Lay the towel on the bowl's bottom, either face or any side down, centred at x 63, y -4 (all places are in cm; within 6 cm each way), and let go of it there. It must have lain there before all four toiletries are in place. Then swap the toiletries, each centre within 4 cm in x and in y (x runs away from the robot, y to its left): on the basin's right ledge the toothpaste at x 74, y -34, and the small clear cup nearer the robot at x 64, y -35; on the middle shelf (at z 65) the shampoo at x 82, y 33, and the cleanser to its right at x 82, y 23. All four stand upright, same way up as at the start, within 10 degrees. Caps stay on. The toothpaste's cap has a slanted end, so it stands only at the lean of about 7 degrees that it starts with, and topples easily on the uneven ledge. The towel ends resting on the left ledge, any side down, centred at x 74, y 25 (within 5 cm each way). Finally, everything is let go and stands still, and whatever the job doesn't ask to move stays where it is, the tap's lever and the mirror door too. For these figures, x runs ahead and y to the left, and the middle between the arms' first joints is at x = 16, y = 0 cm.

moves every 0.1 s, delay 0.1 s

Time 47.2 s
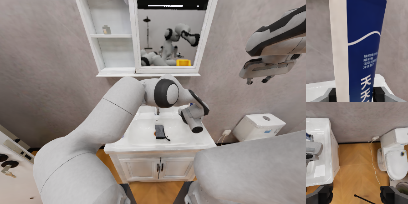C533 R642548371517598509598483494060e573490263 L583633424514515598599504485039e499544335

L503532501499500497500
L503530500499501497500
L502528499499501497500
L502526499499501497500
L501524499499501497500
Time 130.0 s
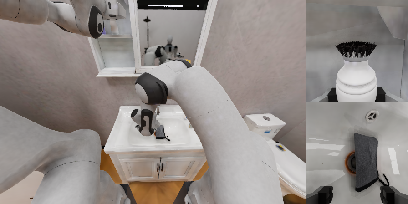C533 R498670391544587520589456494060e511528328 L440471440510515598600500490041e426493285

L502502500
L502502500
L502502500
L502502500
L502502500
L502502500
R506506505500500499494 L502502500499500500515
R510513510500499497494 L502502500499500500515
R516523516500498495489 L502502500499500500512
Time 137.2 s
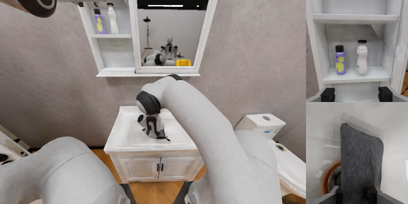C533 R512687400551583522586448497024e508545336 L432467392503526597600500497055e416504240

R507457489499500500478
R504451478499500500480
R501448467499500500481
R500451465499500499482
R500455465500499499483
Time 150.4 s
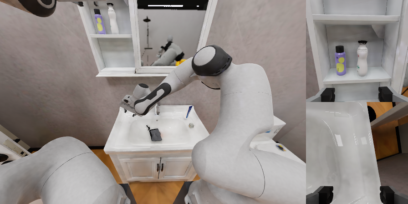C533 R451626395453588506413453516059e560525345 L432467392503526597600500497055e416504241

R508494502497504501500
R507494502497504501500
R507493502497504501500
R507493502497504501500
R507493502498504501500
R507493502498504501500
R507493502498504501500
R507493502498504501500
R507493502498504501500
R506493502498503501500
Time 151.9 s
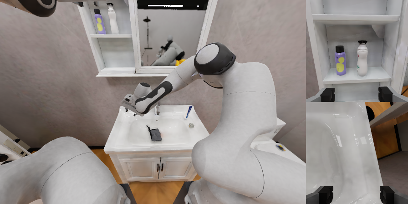C533 R454624395453588505414453520059e562523344 L432467392503526597600500497055e416504241

hold
hold
hold
hold
hold
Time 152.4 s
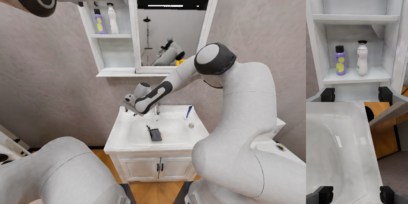C533 R453624395453588505414453521059e562523344 L432467392503526597600500497055e416504241

R511504497501497500500
R522507493502495500500
R535511488503494499500
R543512486504493499500
R543511485505493499500
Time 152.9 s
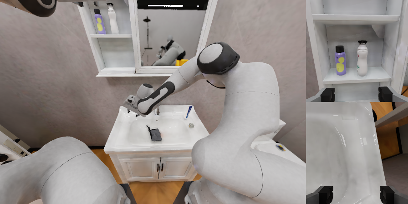C533 R459626394453588504413453516059e566522343 L432467392503526597600500497055e416504241

R543511484505492499500
R542510484506491499500
R539510485506492499500
R540512487506492499500
R541514488506492499500
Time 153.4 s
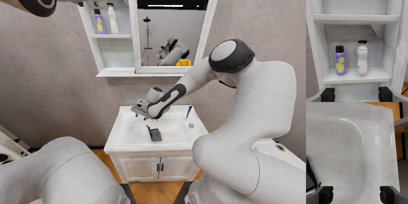C533 R476631389454589503412454507059e576520340 L432467392503526597600500497055e416504241

R538514490506492499500
R539517493506492499500
R540521496506492499500
R535521498505493500500
R533524501505493500500
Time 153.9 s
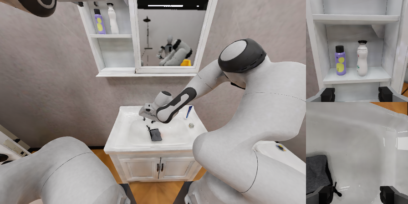C533 R491637385455589502411455497059e584520337 L432467392503526597600500497055e416504241

R532527503504493501500
R522524504504494502500
R521529506503495503500
R521533508503495503500
R515530508502496503500
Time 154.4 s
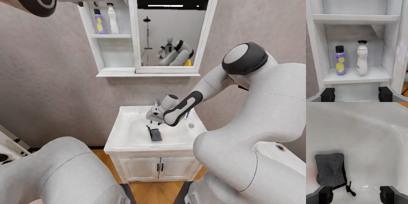C533 R504644386458590503410458491059e590523337 L432467392503526597600500497055e416504241

R517534513502496504500
R517537517502496504500
R513533517503496504500
R516537518502496504500
R517540518502496503500
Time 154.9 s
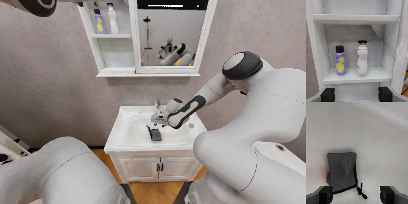C533 R513653388457590502410457487059e595529339 L432467392503526597600500497055e416504241

R514536516502496503500
R514536515502497502500
R512534514502497502500
R511532513502497501500
R509529512502496501500
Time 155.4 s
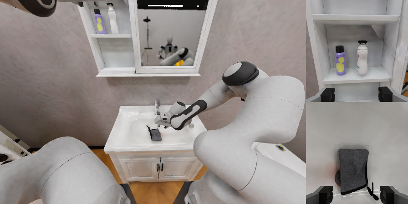C533 R520662392455589502412456484059e600538340 L432467392503526597600500497055e416504241

R506525510502497501500
R505523509501497501500
R504522508
R504521507
R503521507
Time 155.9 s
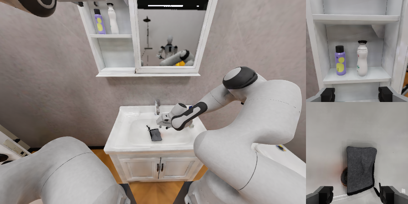C533 R523667394455589502412456483059e603543341 L432467392503526597600500497055e416504241

R503521507
R504521506502497500500
R502519506502497500500
R501517505
R499515504
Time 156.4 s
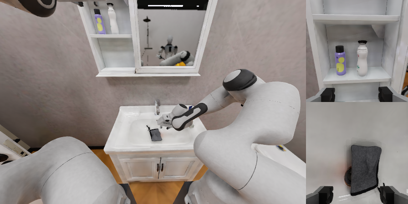C533 R525669395454589502412455482059e604545341 L432467392503526597600500497055e416504241

R499514503
R499513503
R499513503
R499513503
R499513503
R499513503
R498512502
R498510502
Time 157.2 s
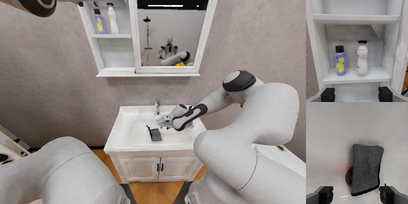C533 R525671396455589502413456480059e605547341 L432467392503526597600500497055e416504241

R498505501
R498501501
hold
R500498500
R500498500
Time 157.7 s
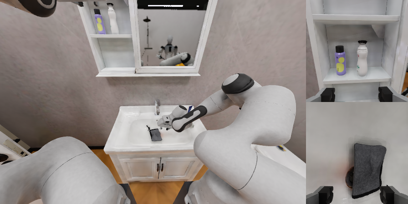C533 R525673396454589502413455479059e605550342 L432467392503526597600500497055e416504241

R499498500
R500498500
R499498500
R499498500
R499498500
R499498500
R499498500
R500498500
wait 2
R493506502497501499496
R487513504495501498500
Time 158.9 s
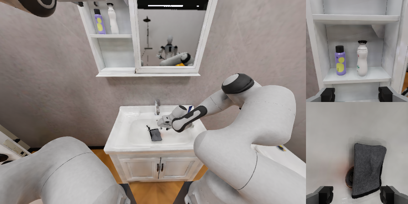C533 R525673396454589502413455479058e605551342 L432467392503526597600500497055e416504241

R478523507493500497500
R470530510492500497505
R472525509494500498500
R475525508495501499500
R480524505496501500500
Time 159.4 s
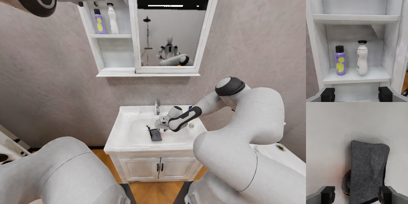C533 R519680397457590496412457480054e601556346 L432467392503526597600500497055e416504241

R488519504496501500500
R489519502497502500500
R490517502
R489516501
R490512502
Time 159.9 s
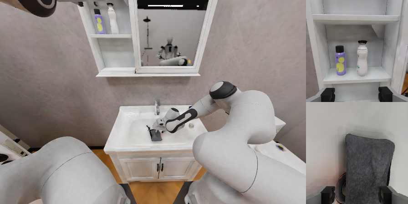C533 R515687398458590493411457481054e597562349 L432467392503526597600500497055e416504241

R490511503
R491509503
R492509503
R491510502
R491510502
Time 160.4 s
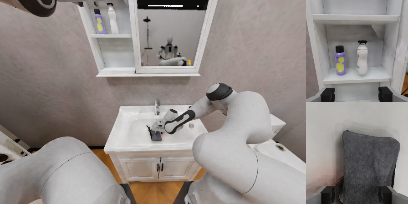C533 R513690397458591493411458482054e595565350 L432467392503526597600500497055e416504241

R491509503
R492507503
R492507503
R492507502
R492507502
R492507502
R492507502
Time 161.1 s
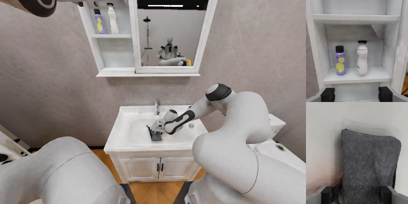C533 R513691397458591493411458482054e595566351 L432467392503526597600500497055e416504241

R493506503
R496505503
R499502503
R500501502
R501501502
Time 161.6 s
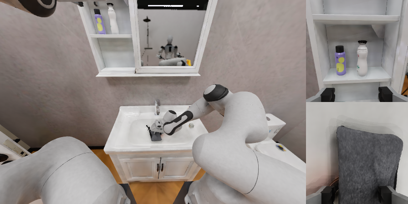C533 R511692397458590493411457482054e593567352 L432467392503526597600500497055e416504241

R501501502
R501501502499501500460
R501501502499501500460
R503503500499500499460
R503506497498500499465
R503506496498499499468
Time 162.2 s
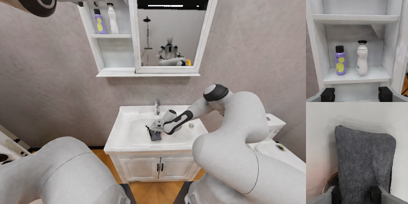C533 R510691399457590495412457483033e593566352 L432467392503526597600500497055e416504241

R503506496498499499469
R503506496498499499469
R501498495
R499490494
R497482493
R496475490
R497469485497500499472
R498463481497500498474
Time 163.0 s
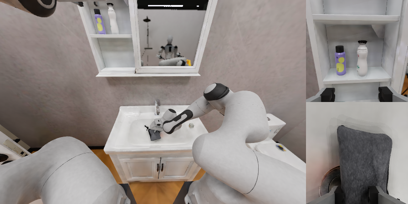C533 R509688400456590496412456482026e592564352 L432467392503526597600500497055e416504241

R502456472497499498476
R507449465497499498478
R511449465498499498480
R514453467498500499481
R514464474499500499482
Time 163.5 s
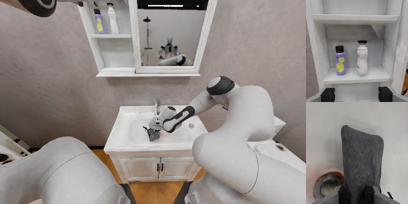C533 R507678394457590494412456482019e593555350 L432467392503526597600500497055e416504241

R511475481499500499483
R508483486
R505487489
R504488491
R504488491
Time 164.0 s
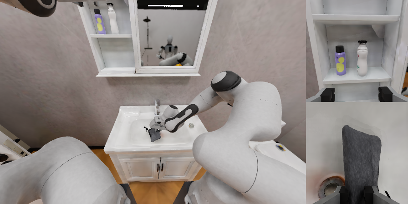C533 R509673390457590494412457482017e595549348 L432467392503526597600500497055e416504241

R504488492
R504489494
R504490495
R504491495
R504491495
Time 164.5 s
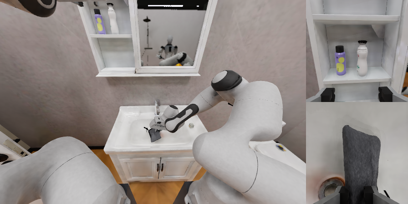C533 R509672389457590494412457482017e595547347 L432467392503526597600500497055e416504241

R504491495
R504491495
R504491495
R504492495
R503493496
R502496498
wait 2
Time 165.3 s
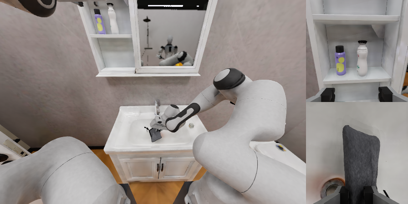C533 R511670388458590493411457483017e596545346 L432467392503526597600500497055e416504241

hold
hold
R493491498500501501490
R487481495
R478465492500502502490
R473453490501503503490
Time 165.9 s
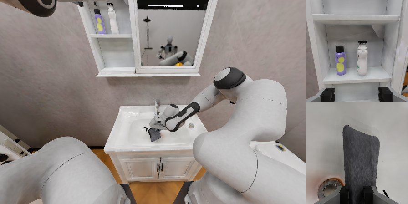C533 R508668387456590493412456484016e595544346 L432467392503526597600500497055e416504241

R467447491501505503490
R463447492502505503490
R458454497501506503490
R453460502501507503490
R452471507501507503490
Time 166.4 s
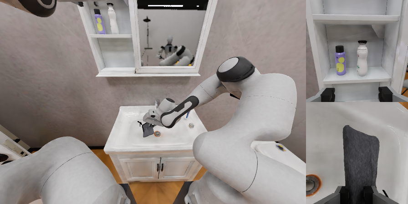C533 R494649385451587497414451488016e591534343 L432467392503526597600500497055e416504241

R451479511501507503490
R456485513501506502490
R456489519501506502490
R455491523501506503490
R458492523502506503490
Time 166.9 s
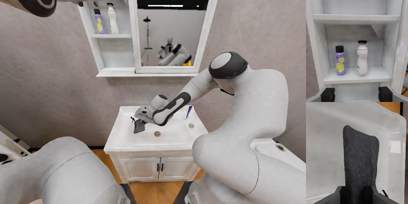C533 R478641386447585500415447495016e581530345 L432467392503526597600500497055e416504241

R456496527502507504490
R455501529501507504490
R459505529501507504490
R458510533501507504490
R458516536500507506490
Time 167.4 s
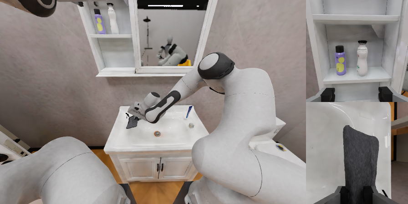C533 R463637393445583505417445501016e570531348 L432467392503526597600500497055e416504241

R461519536500506506490
R462525539500506507490
R464530541500506507490
R467531539500506506490
R471535536500505505490
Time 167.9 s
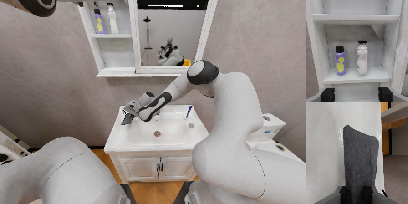C533 R452640403441580509420440506016e561539353 L432467392503526597600500497055e416504241

R474537531500504505490
R480534525500503504490
R485534519500502503490
R489533515
R492531512
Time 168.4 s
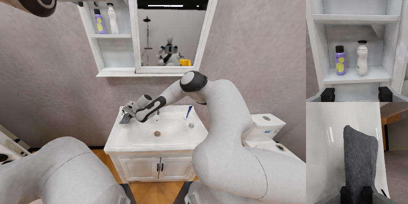C533 R446648410438578511423437512016e557551356 L432467392503526597600500497055e416504241

R493527511
R493525509503499500490
R494523508503499500490
R494522507503499500490
R495522507503498500490
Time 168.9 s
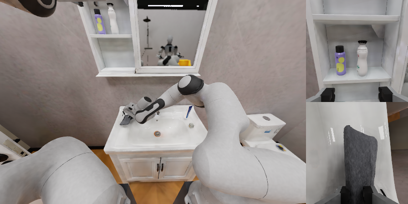C533 R445653412438578511423437513015e555556357 L432467392503526597600500497055e416504241

R495522506503498500490
R496521506503498501490
R496519506503499501490
R496517506503499501490
R496516506503499500490
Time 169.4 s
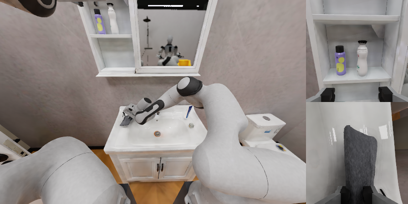C533 R445655412438578511423437513015e555557358 L432467392503526597600500497055e416504241

R496515506503498500490
R495515505503498500490
R495515505503498500490
R495515505503498500490
R495515505503498500490
R495515505503498500490
R496515504
R496514503
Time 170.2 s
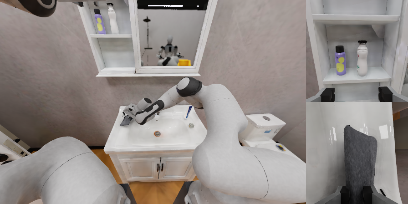C533 R445655413437577511424436512015e554558358 L432467392503526597600500497055e416504241

R496514502
R496513501
R496513501
R496513501
R496513501501499499514
R496513501501499499508
R496513501501499499508
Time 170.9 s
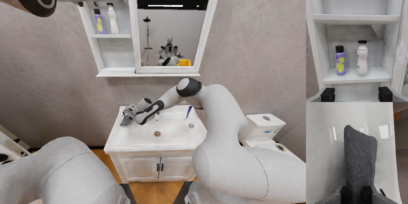C533 R445656413437577512424436511020e554559358 L432467392503526597600500497055e416504241

R496511500
R497507501
R497505500
R497504500
R497504500500500500509
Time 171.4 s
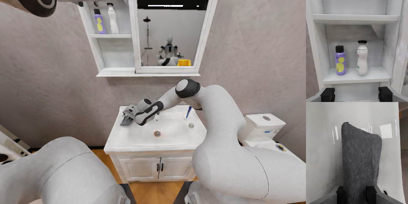C533 R444658413438577512423437510023e553560358 L432467392503526597600500497055e416504241

R497504500500500500509
R497503500500500500516
R498502500501500500510
R499500501501500500517
R500499502501500500511
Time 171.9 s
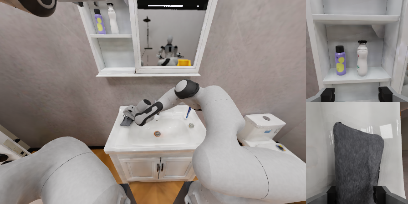C533 R443659413438577511423437510044e553561358 L432467392503526597600500497055e416504241

R500499502501500500518
R501499502501500500511
R501499502501500500516
R501499502501500500509
R501499502501500500506
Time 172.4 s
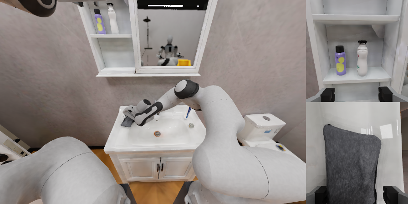C533 R443659413438577511423437510069e552561358 L432467392503526597600500497055e416504241

hold
hold
hold
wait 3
R502500499500500499506
R504500498500500499506
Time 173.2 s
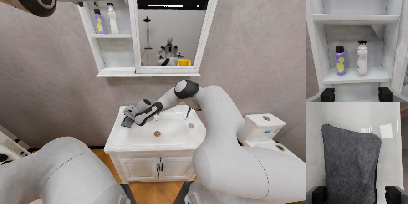C533 R443659414438577512423437510073e552561358 L432467392503526597600500497055e416504241

R505500498500500498505
R507499498
R508498497499500497500
R508497496499500497500
R507496496499500497500
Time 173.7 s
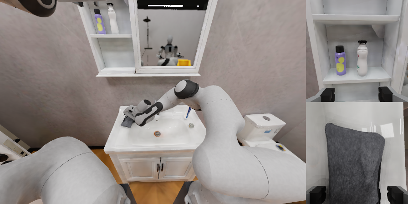C533 R444660414438578512423437510077e552561358 L432467392503526597600500497055e416504241

R507496496499500497500
R506495496499500497500
R506495496499500497500
R506495496499500497500
R506495495499500497500
R506496495499500497500
R505496495
R504497495
R504497495
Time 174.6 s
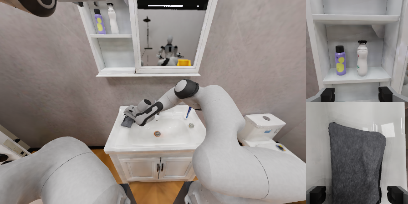C533 R445660414439578512422438510077e552560358 L432467392503526597600500497055e416504241

R504497495
R504497495
R507487493
R511477491
R514467489498500497500
R518461487498501497500
R520453481497501496500
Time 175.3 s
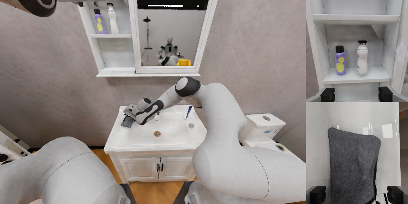C533 R446655413440579513422439509077e553555357 L432467392503526597600500497055e416504241

R520448476495501495500
R520443468494501492500
R520440464494501491500
R518447466494501491500
R517455468494501491500
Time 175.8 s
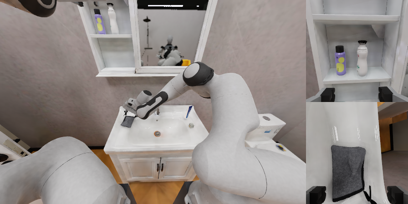C533 R450637407445583511418444510077e558539352 L432467392503526597600500497055e416504241

R514472477495501494500
R510486484495502497500
R507495489496502499500
R504500492495502500500
R503500493495502501500
